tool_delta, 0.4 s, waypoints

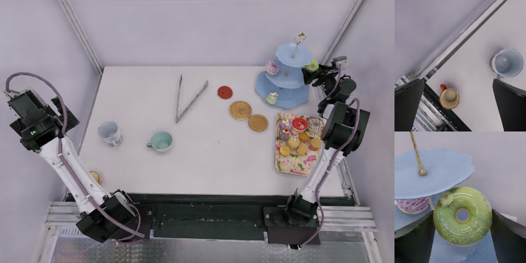R 474 756 752, -31 -16 94, 95 1 31, 62. L -474 639 388, -56 63 55, 70 1 71, 86. Camera 941, -2 86 50, 100 2 0

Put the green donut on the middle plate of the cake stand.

R481503515497499500481 L500500501500500500501
